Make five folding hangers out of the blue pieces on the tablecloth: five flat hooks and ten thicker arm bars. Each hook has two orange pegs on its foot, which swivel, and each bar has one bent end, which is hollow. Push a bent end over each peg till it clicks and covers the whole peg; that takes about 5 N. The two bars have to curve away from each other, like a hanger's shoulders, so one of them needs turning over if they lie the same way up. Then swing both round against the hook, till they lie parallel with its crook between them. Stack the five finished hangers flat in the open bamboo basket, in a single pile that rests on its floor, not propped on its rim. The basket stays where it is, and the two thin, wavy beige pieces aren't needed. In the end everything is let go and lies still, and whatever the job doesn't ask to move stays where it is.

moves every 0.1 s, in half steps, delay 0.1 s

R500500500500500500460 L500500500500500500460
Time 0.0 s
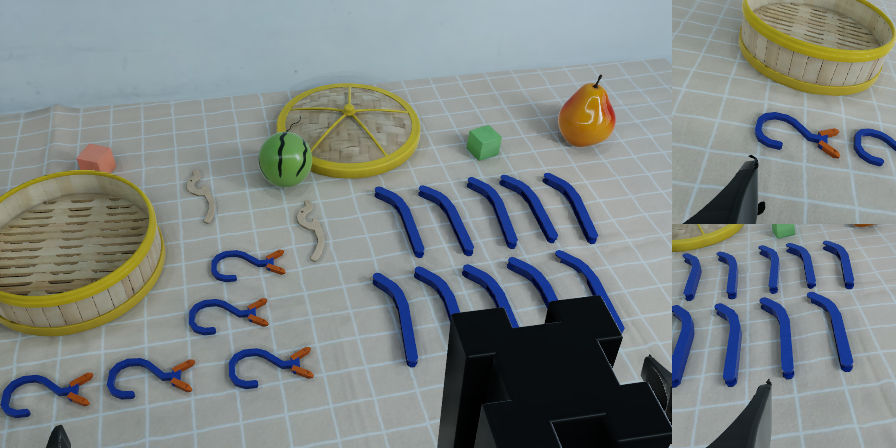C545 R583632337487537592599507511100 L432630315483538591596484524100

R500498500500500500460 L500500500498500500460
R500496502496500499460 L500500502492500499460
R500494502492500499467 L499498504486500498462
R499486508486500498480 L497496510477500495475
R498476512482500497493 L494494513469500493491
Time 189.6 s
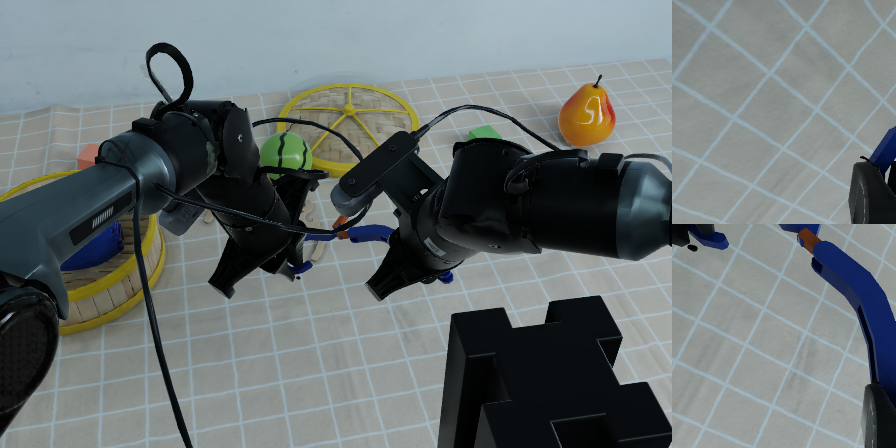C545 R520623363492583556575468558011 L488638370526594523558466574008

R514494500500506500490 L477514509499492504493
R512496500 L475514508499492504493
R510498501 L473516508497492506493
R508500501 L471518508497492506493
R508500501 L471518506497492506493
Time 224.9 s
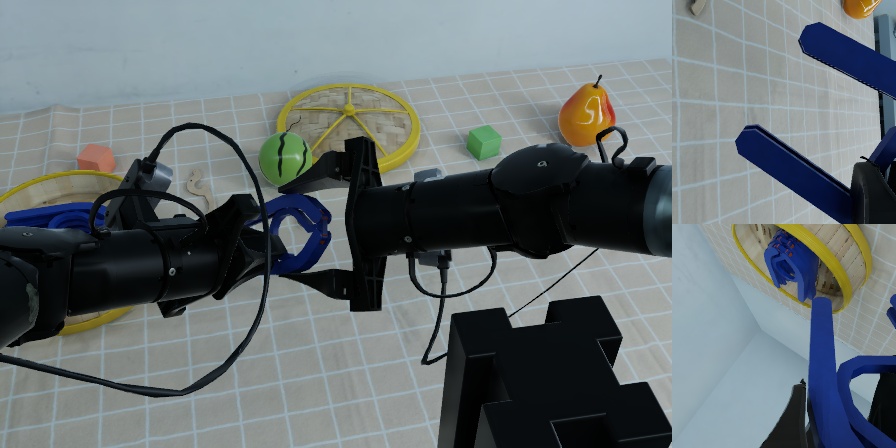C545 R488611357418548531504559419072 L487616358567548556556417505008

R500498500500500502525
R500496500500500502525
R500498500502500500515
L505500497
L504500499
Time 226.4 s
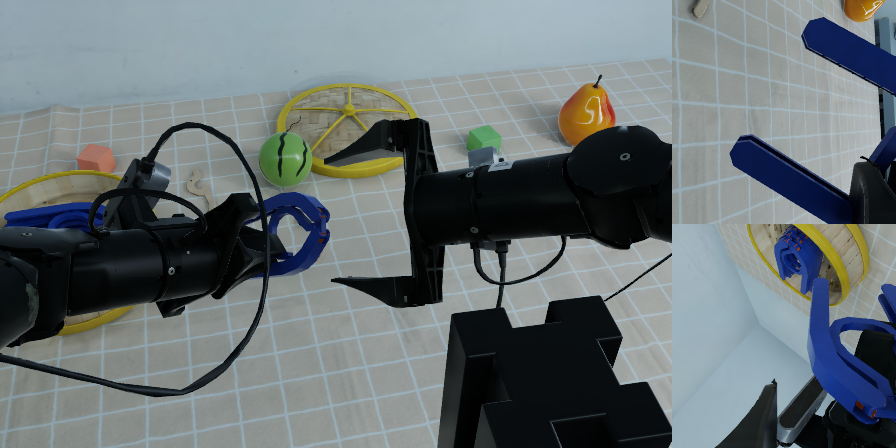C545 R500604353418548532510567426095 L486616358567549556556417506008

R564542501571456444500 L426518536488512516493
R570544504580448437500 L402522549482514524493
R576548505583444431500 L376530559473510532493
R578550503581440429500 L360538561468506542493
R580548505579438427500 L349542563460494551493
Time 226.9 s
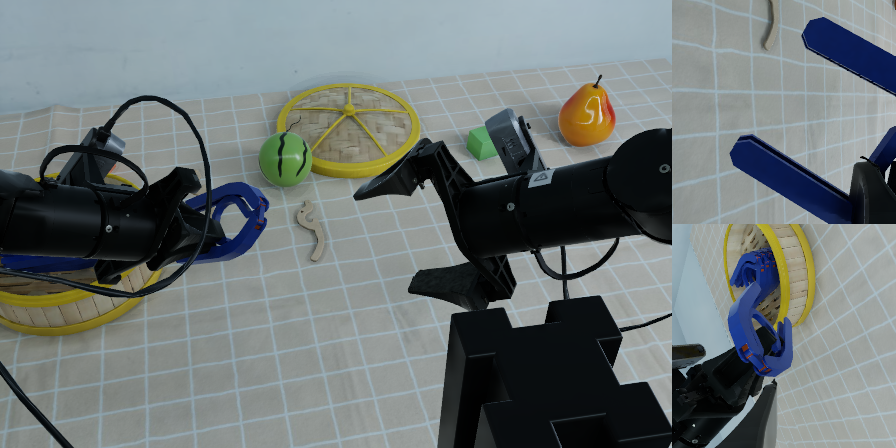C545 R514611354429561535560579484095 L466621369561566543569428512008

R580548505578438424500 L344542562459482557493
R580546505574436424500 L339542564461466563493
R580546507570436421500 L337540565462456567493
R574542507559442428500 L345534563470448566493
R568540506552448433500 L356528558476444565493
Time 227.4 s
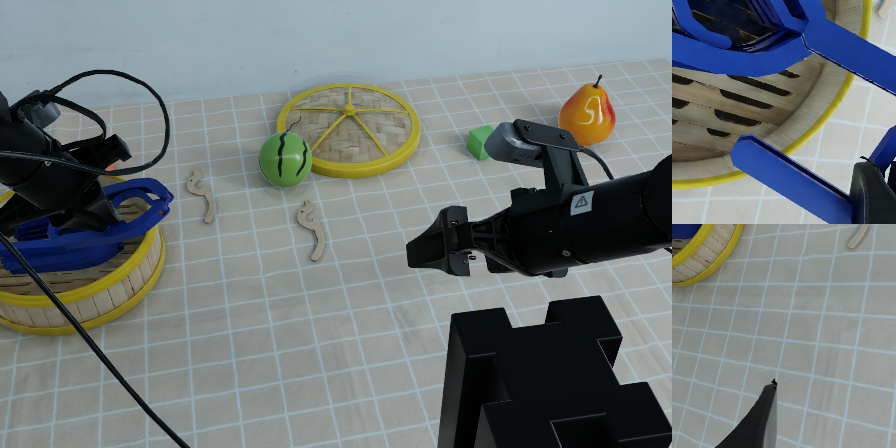C545 R529618356445572542581533549095 L434631382520594528585469544008

R556532504538460447500 L392518547486452553493
R546526505528468458500 L418510539494460542493
R532518505516480472500 L448500523498476526493
R522516503509490481500 L469494516502486516493
R514514500504496488500 L484490510503494508493
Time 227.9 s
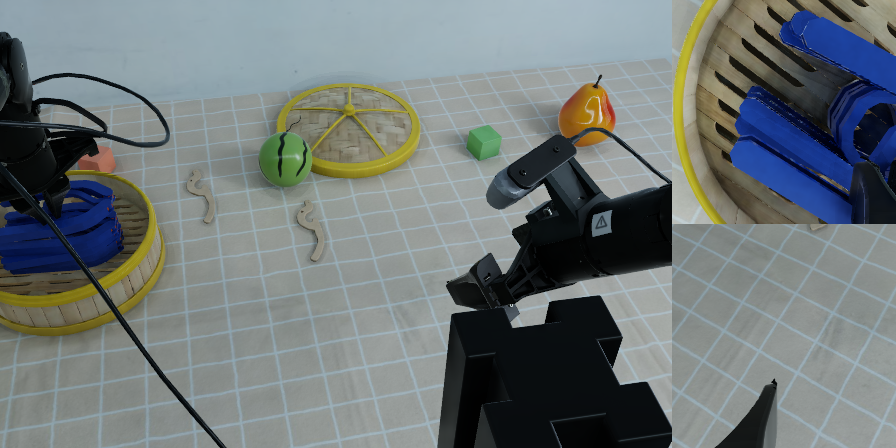C545 R536621357454576546572501569095 L418636388490597520576495565008

R512512500501498492500 L493488509503498507493
R508510499 L495488509505498505493
R508510499 L495490507505498505493
R506508499 L495490507505500505493
R504506499 L495490507
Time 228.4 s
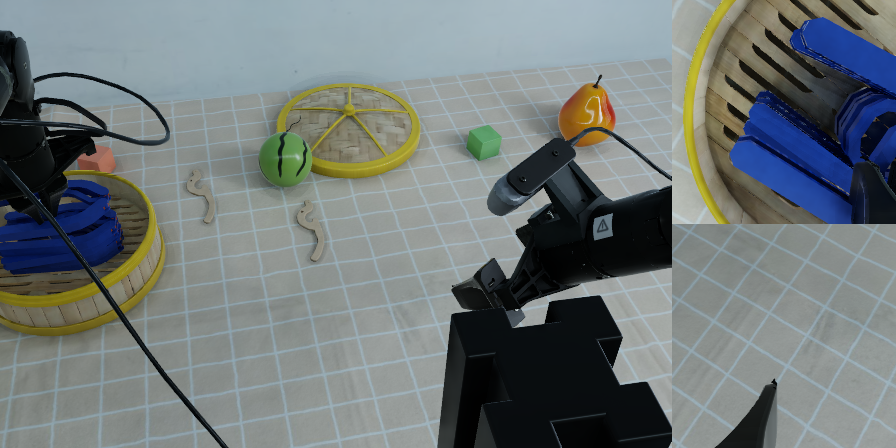C545 R537622357456577547572499570095 L417635388488597519575496566008

R502504500 L497492508
L499492506
L499492504
L500494502
L500496502
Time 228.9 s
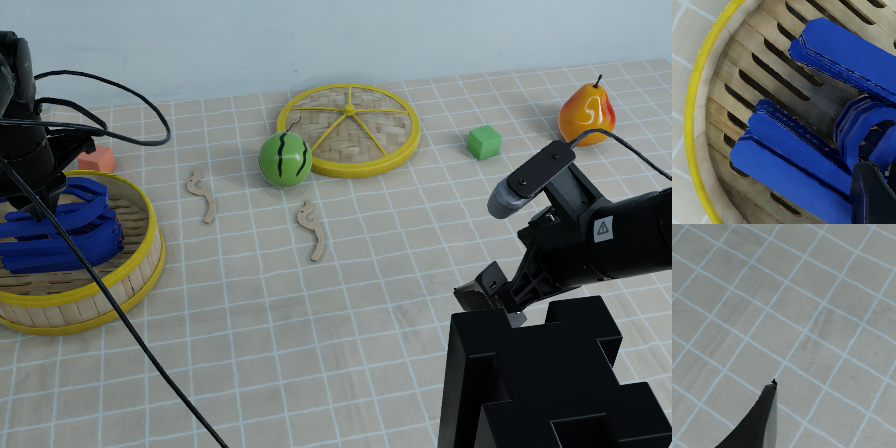C545 R538623357456577547571498570095 L417635389487597521576496565008

L500496500
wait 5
L500510500496498499493
L500518500494498499493
L500534500490498501493
L500550498486500500493
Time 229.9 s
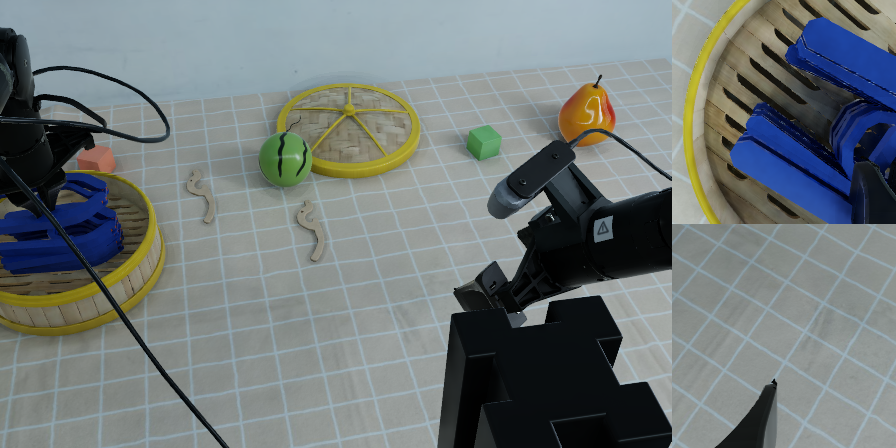C545 R538623357456577547571498570095 L417635390486597522575496566008

L501548496486500500493
L501538494488500498493
L501522496492500499493
L501514496494500499493
L501510496494500499514
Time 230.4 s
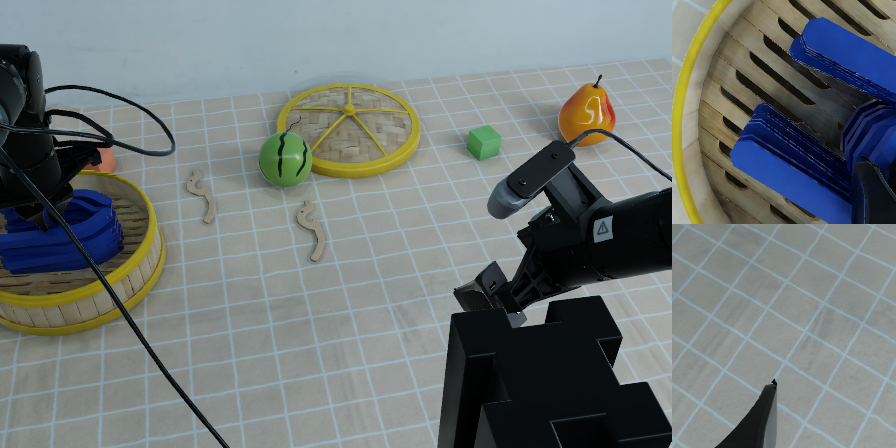C545 R538623357456577546571498570095 L417640390486598517575499566008

L501510494494500499507
L501512494494500499500
L501514494494500499500
L501512496
L501508496
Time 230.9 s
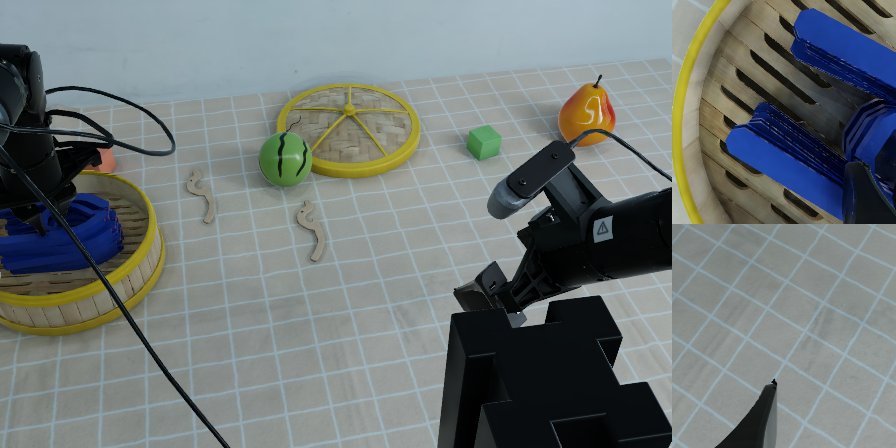C545 R538623357456577546571498570095 L417641390487598516575500566015

L500504498
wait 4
L500484498504500501500
L500468498508500499500
L505450479508500499500
L508434457508500499500
L517434411502498498500
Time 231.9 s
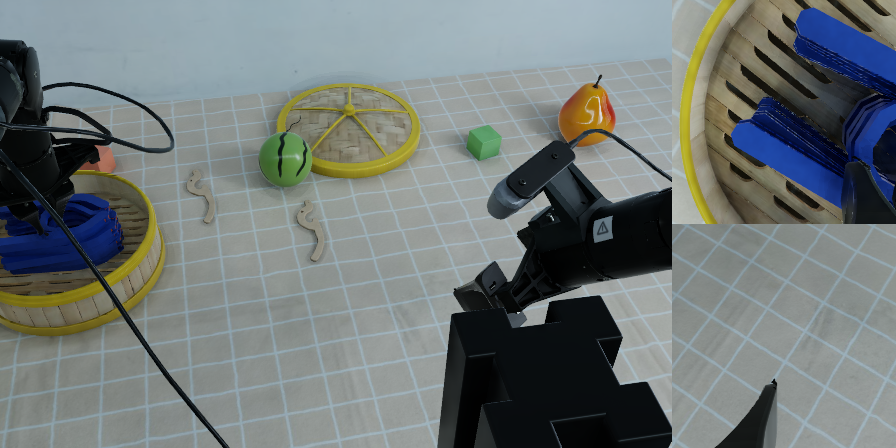C545 R538623357456577546571498570095 L417636387486597518575498566015

L524442374496498497500
L530446347
L534446337
L533450343506498499500
L531452355510500499500
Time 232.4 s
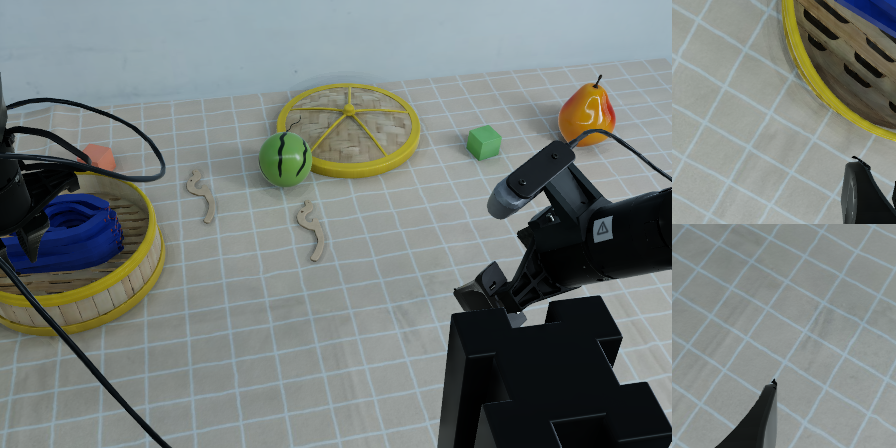C545 R538623357456577546571498570095 L423624356487598516575499566015

L522468400510500501500
L515480439510500501500
L506492471506498501500
L502496486
L501498496
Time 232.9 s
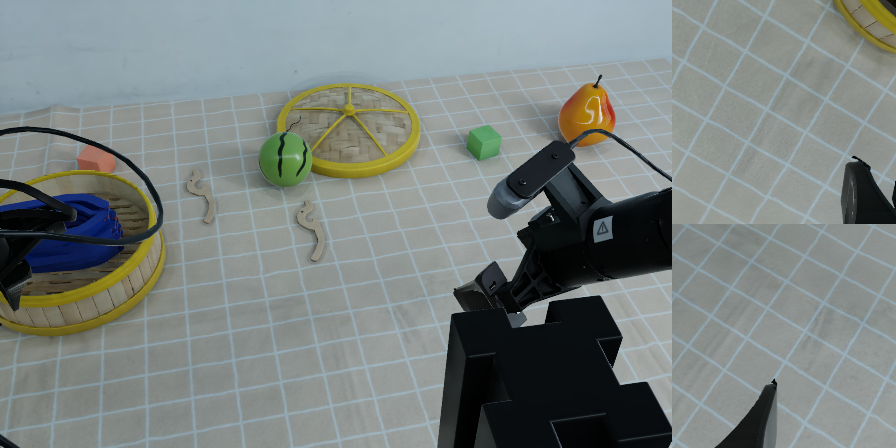C545 R538623357456577546571498570095 L426620343487597519575497566015

hold
hold
hold
hold
hold
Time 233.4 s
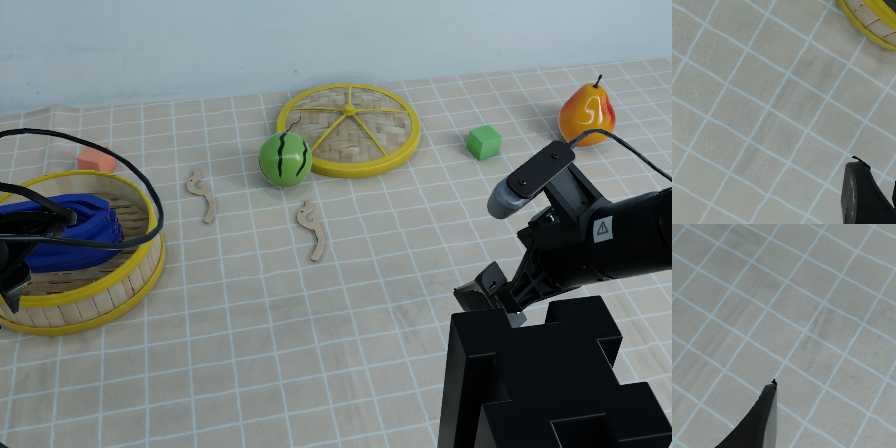C545 R538623357456577546571498570095 L426619342487597520575497566015

hold
hold
hold
hold
hold
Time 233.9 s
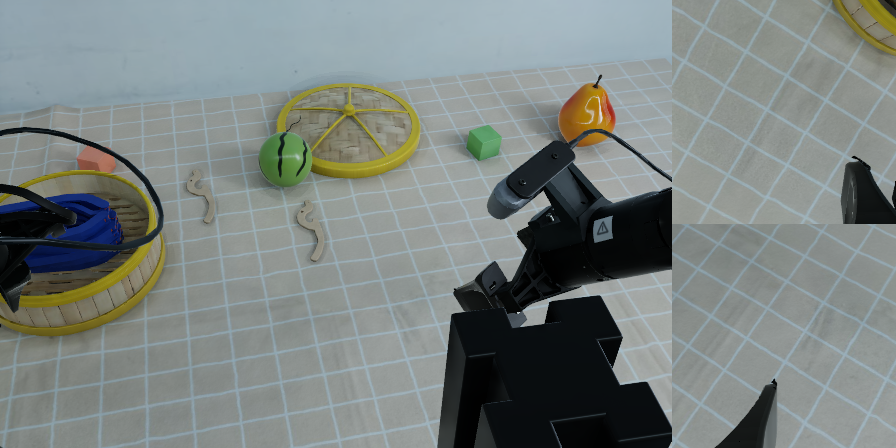C545 R538623357456577546571498570095 L426619343487597521575496566015

hold
hold
hold
hold
hold
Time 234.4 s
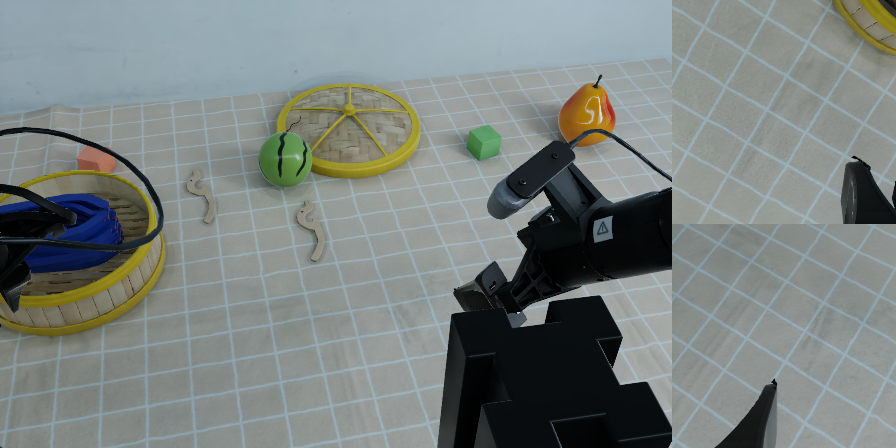C545 R538623357456577546571498570095 L426619343487597521575496566015

hold
hold
hold
hold
hold
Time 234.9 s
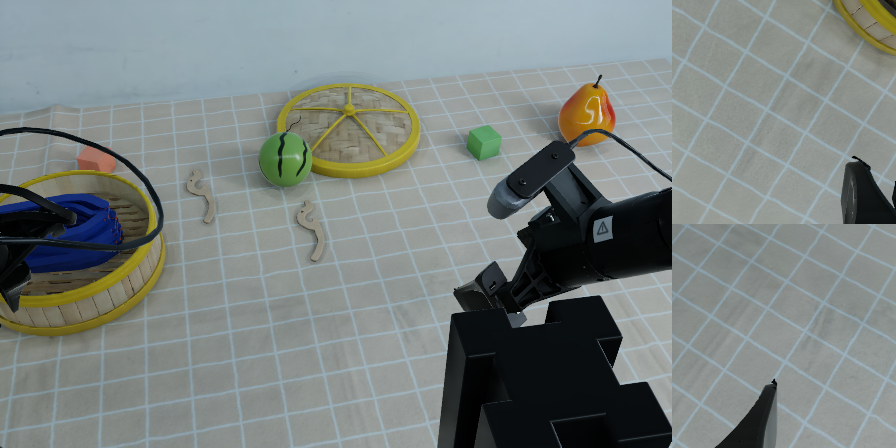C545 R538623357456577546571498570095 L426619343487597521575496566015

done
